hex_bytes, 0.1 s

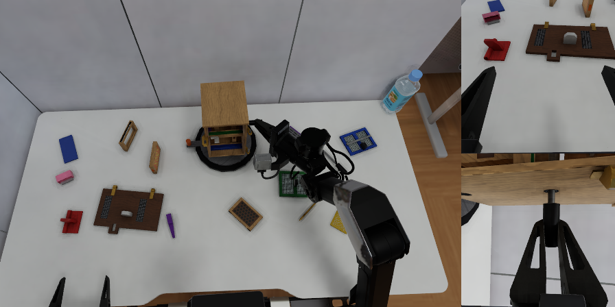R 70 731 429, -69 14 71, -2 -98 18, 14. L -344 778 32, -6 15 99, 100 4 6, 97. Camera 879, -1 91 42, 100 1 0

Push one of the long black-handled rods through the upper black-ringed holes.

814800811800800800FFF800800800800800800000
